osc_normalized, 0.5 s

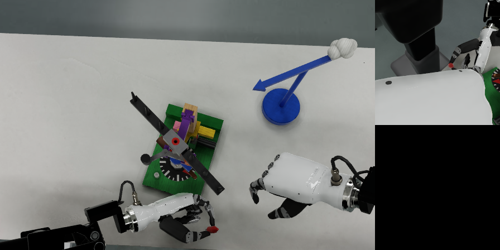R 267 -126 232, -54 46 -70, 67 74 -4, 27, tips -42 130 184, -42 176 195, -48 131 147, -67 136 137, -87 143 129. L 229 -40 103, -45 -89 -7, 88 -44 -17, 13, tips 18 116 195, 17 167 199, 28 130 154, 49 134 148, 71 139 144. Camera 195 9 956, 30 2 -96, 6 -100 0

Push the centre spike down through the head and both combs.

[0.028, -0.036, -0.110, -0.381, -0.291, 0.444, 0.30, 0.000, 0.000, 0.000, 0.000, 0.000, 0.000, 0.000, 0.000, 0.000, 0.000, 0.000, 0.000, 0.000, 0.000, 0.000, 0.103, -0.421, 0.369, -0.437, 0.433, 0.238, 1.00, 0.000, 0.000, 0.000, 0.000, 0.000, 0.000, 0.000, 0.000, 0.000, 0.000, 0.000, 0.000, 0.000, 0.000, 0.000]
